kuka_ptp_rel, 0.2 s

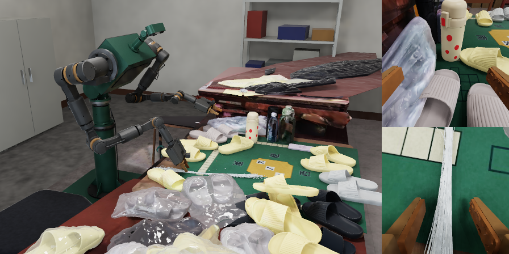R joints 151 -100 39 86 -14 -80 -138, 418 -139 28, 50 9 -86, 18 -98 1, 36. L joints -100 -93 106 -133 31 30 -21, 422 430 162, 94 1 -34, 1 -100 0, 72. Camera 1007 -1675 853, -32 88 -34, 94 35 0

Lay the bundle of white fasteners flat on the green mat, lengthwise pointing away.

R: PTP_REL {A1 -1.03, A2 -1.82, A3 2.21, A4 -0.86, A5 -1.78, A6 0.65, A7 -2.12}
